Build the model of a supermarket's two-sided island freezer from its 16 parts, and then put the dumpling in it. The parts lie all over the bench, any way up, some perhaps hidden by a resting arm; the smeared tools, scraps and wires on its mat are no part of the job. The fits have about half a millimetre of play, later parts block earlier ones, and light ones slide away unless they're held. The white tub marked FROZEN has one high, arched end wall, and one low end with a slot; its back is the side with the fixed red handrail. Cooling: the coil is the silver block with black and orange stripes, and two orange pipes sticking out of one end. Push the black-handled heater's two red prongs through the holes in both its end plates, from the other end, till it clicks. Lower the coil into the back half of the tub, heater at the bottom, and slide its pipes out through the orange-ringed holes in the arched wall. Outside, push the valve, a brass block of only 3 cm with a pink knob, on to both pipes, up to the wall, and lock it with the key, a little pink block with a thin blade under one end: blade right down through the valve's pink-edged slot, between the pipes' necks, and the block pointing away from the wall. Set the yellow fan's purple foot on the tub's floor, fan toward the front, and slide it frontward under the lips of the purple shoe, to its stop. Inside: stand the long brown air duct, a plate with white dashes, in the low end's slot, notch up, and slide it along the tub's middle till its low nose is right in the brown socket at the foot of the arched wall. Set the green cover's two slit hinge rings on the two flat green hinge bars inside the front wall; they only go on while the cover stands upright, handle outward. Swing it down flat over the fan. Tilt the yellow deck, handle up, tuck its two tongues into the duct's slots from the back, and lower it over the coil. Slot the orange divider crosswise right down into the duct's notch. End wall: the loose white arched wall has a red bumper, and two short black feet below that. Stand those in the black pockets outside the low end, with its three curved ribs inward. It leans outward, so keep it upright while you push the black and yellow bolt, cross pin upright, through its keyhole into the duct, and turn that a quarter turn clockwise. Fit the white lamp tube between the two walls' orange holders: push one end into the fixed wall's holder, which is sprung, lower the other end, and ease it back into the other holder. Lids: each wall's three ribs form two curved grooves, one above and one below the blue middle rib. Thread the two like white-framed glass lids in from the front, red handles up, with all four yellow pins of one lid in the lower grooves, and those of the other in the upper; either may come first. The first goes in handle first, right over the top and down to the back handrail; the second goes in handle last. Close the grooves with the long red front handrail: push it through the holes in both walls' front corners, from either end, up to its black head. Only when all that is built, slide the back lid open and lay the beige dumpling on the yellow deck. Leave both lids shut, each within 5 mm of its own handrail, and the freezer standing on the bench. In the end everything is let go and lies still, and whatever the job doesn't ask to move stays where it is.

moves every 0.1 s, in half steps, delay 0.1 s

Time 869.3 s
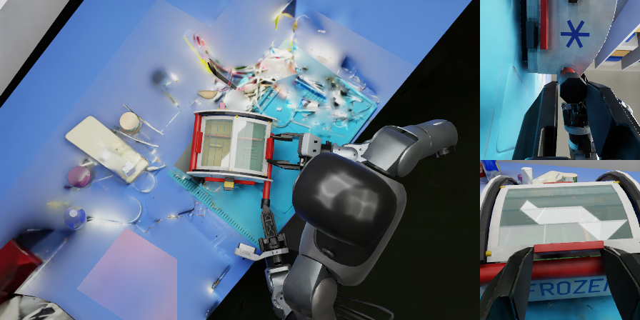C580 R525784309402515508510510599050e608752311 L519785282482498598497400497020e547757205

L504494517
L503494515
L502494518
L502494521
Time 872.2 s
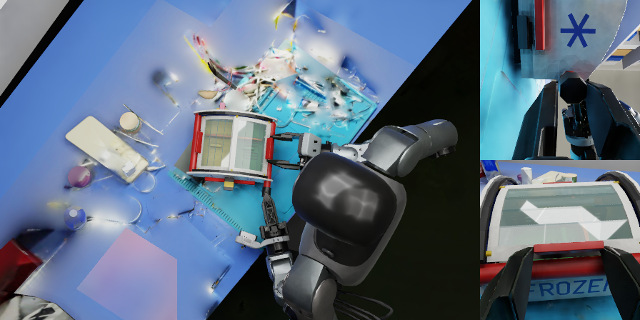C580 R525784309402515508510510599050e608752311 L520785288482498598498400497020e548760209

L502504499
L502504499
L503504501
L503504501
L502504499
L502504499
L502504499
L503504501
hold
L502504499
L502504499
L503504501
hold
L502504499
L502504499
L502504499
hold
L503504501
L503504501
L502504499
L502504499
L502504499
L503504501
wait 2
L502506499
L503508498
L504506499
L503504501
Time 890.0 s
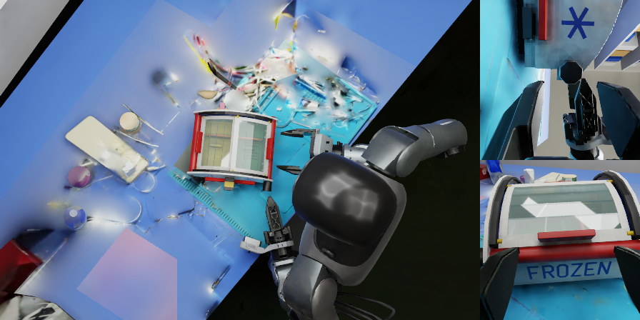C580 R531783308401514508509510599072e611749310 L522785285481497598497400497041e549759207

R507502500
R504502499
R504502499
R504502499
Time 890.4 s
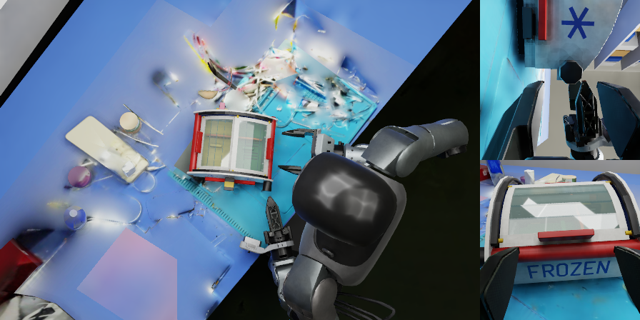C580 R532783308401514508509510599072e612748310 L522785285481497598497400497041e549759207

R504502499
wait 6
R495492518499508503500e498502501
R486468565497524514500e493504507
R479438620493542526500e488506515
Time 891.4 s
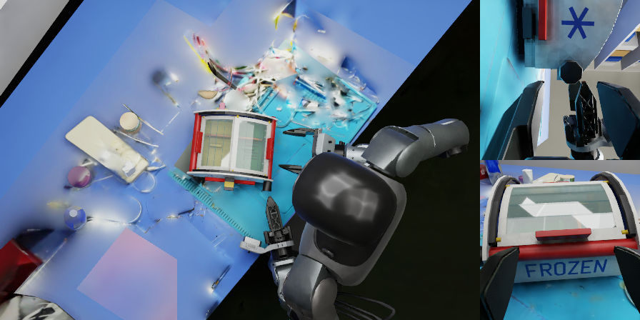C580 R532782310401513510511509599072e612748311 L522785285481497598497400497041e549759207

R482416654488554537500e484508520
R493412649487552538500e486506519
R501432610488540529500e490504514
R504462560494522516500e494502509
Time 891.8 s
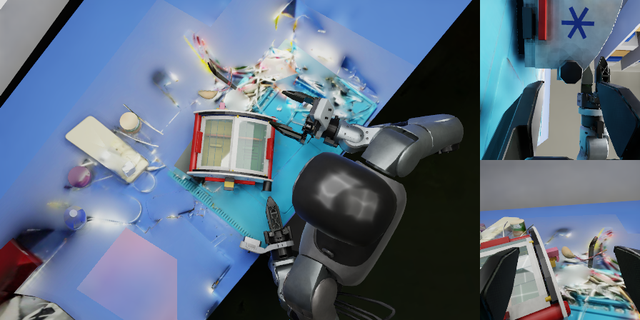C580 R528769332407496537535519592072e610749313 L522785285481497598497400497041e549759207

R502484525497510507500
R499492510
R498494508
R497496507
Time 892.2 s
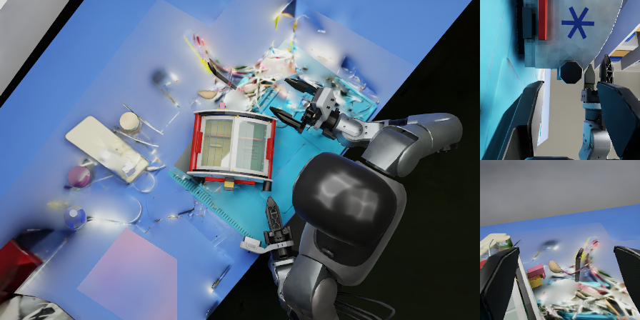C580 R528767337410493543540522589072e609749314 L522785285481497598497400497041e549758207

R497496507
R497496507
R499496506
R499498506
R499498506
R497498507
R499498506
R500498507
R500498507
R497498507 L496460493503506512500
R498498508 L490422485507512522500
R500498507 L484412491512518533500
R500498507 L479424502516520535500
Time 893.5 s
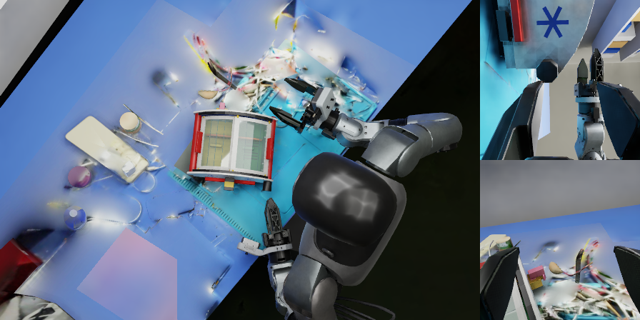C580 R528766337410493543540523589072e609749314 L521778283487494599505400494041e547756204

R500498507 L479442509517522537506
R499498506 L482452509514522536506
R499498506 L483460511514522536506
R499498506 L483464511513522537500
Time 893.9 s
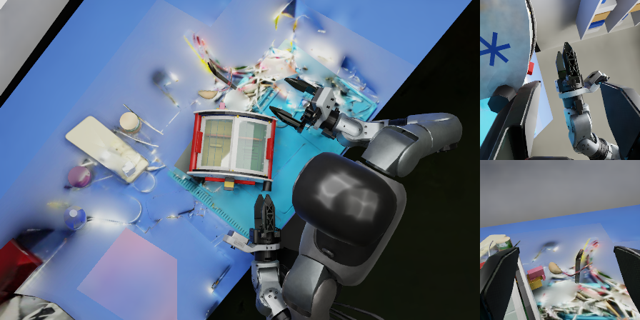C580 R528766337410493543540523589072e609749314 L519767285503482598525405482047e539757203

R499498506 L482470509513522537500
R499498506 L482476509513522537500
R499498506 L482480509511522538505
R498500504 L481480511511522538505
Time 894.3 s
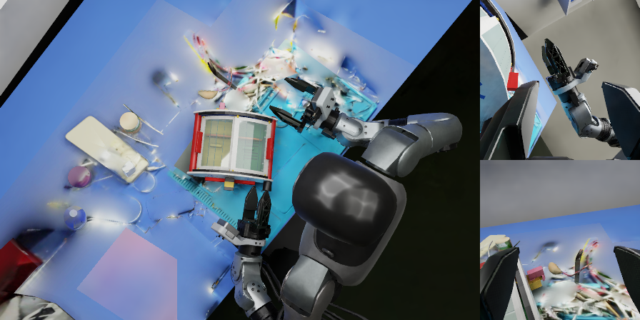C580 R528766337410492543541523588072e609749314 L517761287522476595542415469050e529759206

R499500503 L481482511510522537505
L479484512510522537500
L480486513508522538500
L480488513508522538500
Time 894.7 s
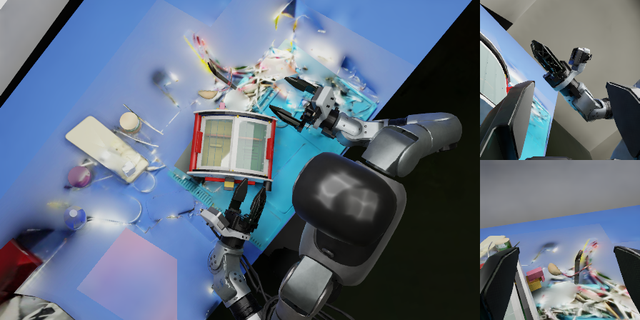C580 R528766337410492543541523588072e609749314 L515757290542476588554429455056e519760210

L479488512508522538500
L479490512508522538500
L477490513509522539506
L477490513509522539506
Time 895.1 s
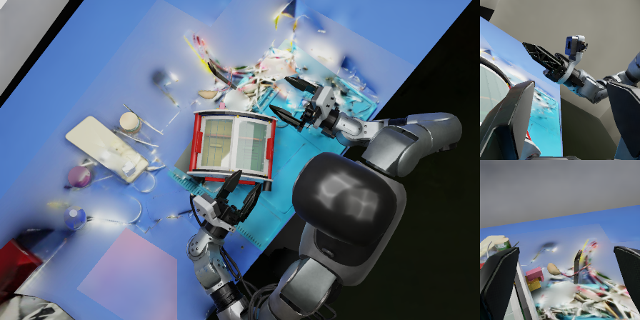C580 R528766337410492544541523588072e609749314 L514755292557481580560443444056e511759216

L476490514508522540505
L474488515508522540500
L474488515508522540500
L475488517509520539500
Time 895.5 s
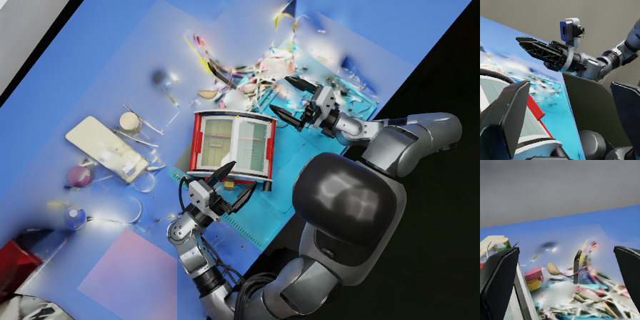C580 R528766338410492544541523588072e609749314 L511754294574495567560462430063e501756225

L478490517509522539500
L478490517509522539500
L478490517508522540505e463456542
L479490519508522540505e466452542
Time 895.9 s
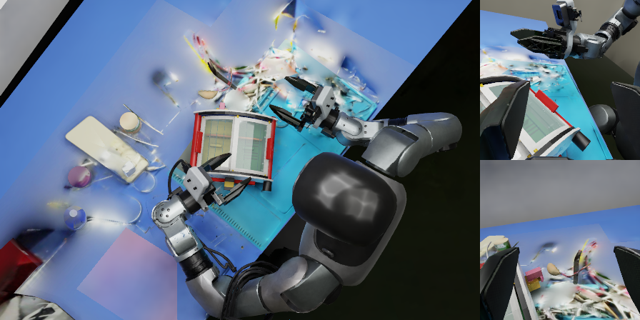C580 R528766338410492544541523588072e609749314 L509754297583511554555478420064e495751233

L479490519506522542500
L479492519508522540500
L476492518506522542500
L475492517506522542500
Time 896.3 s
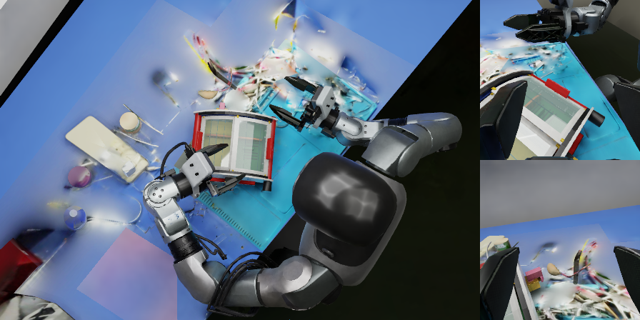C580 R528766338410492544541523588072e609749314 L507754300586531541545491411068e490743241

L475492517505518540500
L475494517505518540500
L472492519505516540500
L472492519504516543500
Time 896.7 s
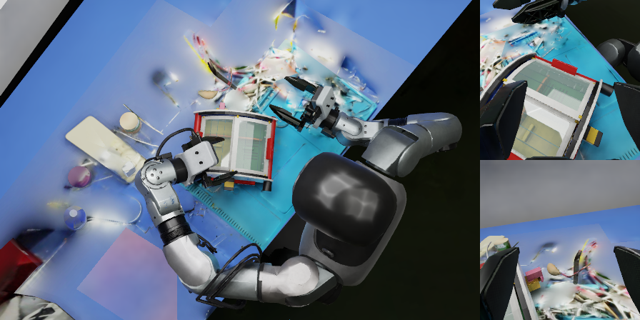C580 R528766338410492544541523588072e609749314 L504755302580552529533501406068e487730247

L471492517503516541500
L472490519504516543500
L471490522504516543500
L471492522503514544500
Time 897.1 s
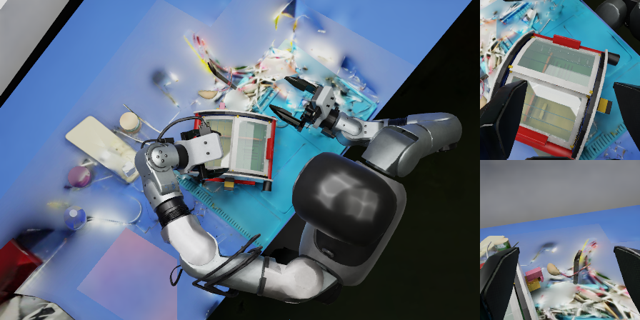C580 R528766338410492544541523588072e609749314 L501757303568571518520505402068e488721255

L469490523502514547500
L469490523502514547500
L469490526502514547500
L469490526502512549500
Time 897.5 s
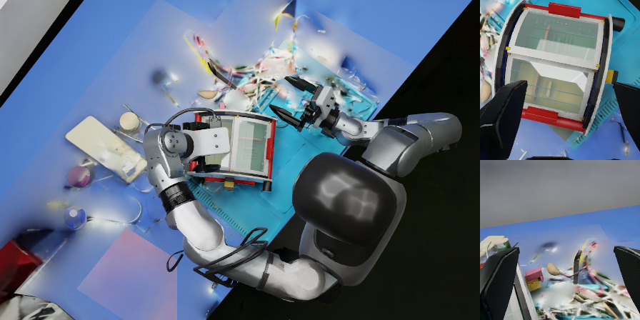C580 R528766338410492544541523588072e609749314 L498759305553584509509505401068e491718260

L467492527502510549500
L469496526501510548500
L470502527499508546500
L468502528501506548500e528466527
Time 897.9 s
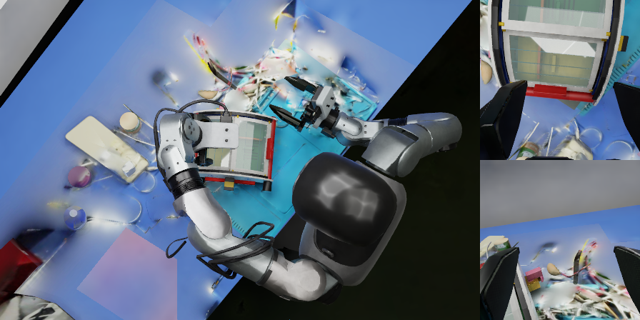C580 R528766338410492544541523588072e609749314 L493762308525597501497502400068e494714265

L467508529500506550500e529468529
L467516527499504549500
L469522523501500538500
L473514521504498528500
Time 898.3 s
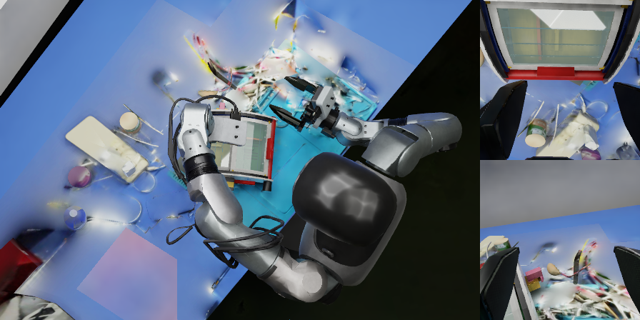C580 R528766338410492544541523588072e609749314 L489769311500600496491496400068e498711270

L477508520508498519500
L482506517507498514500
L485500517506498513500
L488496518505498511500
